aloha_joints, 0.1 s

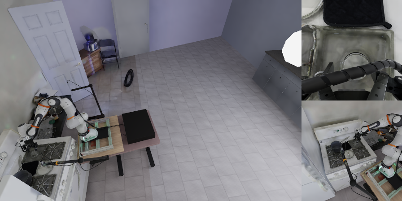R joints -59 39 66 -125 -16 144 -73, 561 132 56, 1 42 -91, 100 -7 -2, 75. Camera -526 1364 1767, -19 -69 -70, -96 26 0
[-1.038, 0.673, 1.161, -2.185, -0.284, 2.510, -1.267, 0.85]

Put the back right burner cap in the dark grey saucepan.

[-0.952, 0.691, 1.094, -2.163, -0.294, 2.574, -1.223, 0.84]
